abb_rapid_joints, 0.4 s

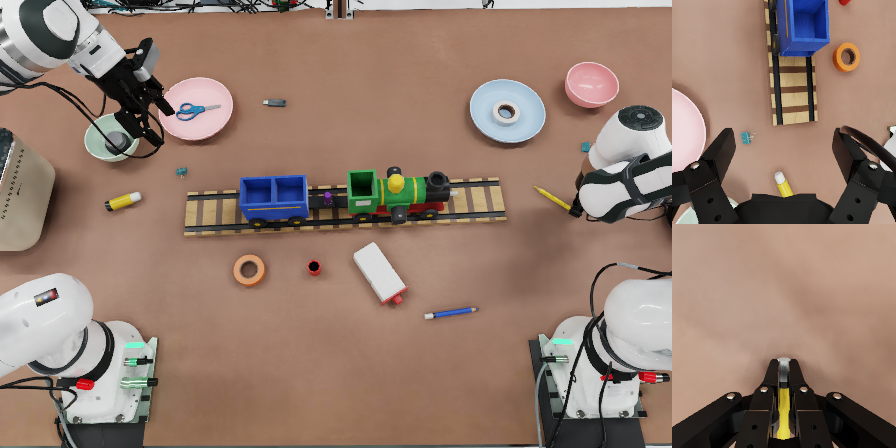R joints -16 4 9 -162 -26 159 146, 330 -570 14, -10 -14 -99, -79 62 -1, 10. L joints 29 -6 -36 -130 -29 109 95, 428 372 244, -25 -37 -89, -97 3 26, 87. Camera -94 16 1035, 36 1 -93, -1 -100 -1
T_ROB_R: MoveAbsJ [-16.3,3.7,9.2,-162.3,-26.3,159.2,146.4], vmax, fine, tool0;
T_ROB_R: g_MoveTo 10.4;
T_ROB_L: MoveAbsJ [29.1,-6.5,-36.4,-129.8,-28.7,108.6,95.1], vmax, fine, tool0;
T_ROB_L: g_MoveTo 87.3;

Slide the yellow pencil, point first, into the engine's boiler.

T_ROB_R: MoveAbsJ [-15.5,-2.8,10.9,-163.1,-17.5,153.8,139.1], vmax, fine, tool0;
T_ROB_R: g_MoveTo 0.4;
T_ROB_L: g_MoveTo 87.1;
